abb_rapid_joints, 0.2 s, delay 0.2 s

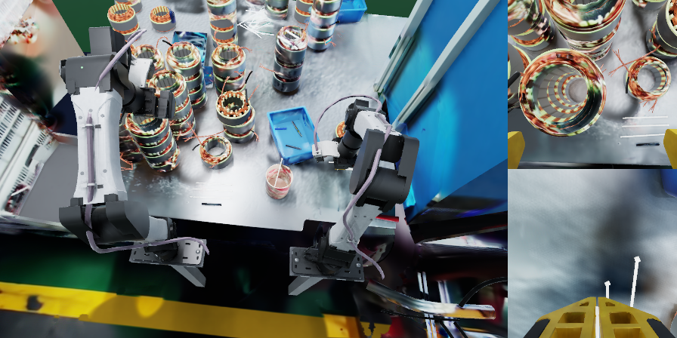R joints -8 103 68 -55 -1 -101, 314 -271 56, 0 3 -100, 100 4 1, 0. L joints 12 77 97 -83 6 10, 278 273 318, 47 1 -88, 1 -100 -1, 94. Camera -177 -14 878, 48 2 -88, 8 -100 2
T_ROB_R: MoveAbsJ [-8.5,103.1,67.8,-54.6,-1.4,-100.9], vmax, fine, tool0;
T_ROB_R: g_MoveTo 0.0;
T_ROB_L: MoveAbsJ [11.8,77.0,96.9,-82.6,5.6,10.5], vmax, fine, tool0;
T_ROB_L: g_MoveTo 94.0;

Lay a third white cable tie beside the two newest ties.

T_ROB_R: MoveAbsJ [-8.1,104.8,63.2,-50.2,-0.1,-100.4], vmax, fine, tool0;
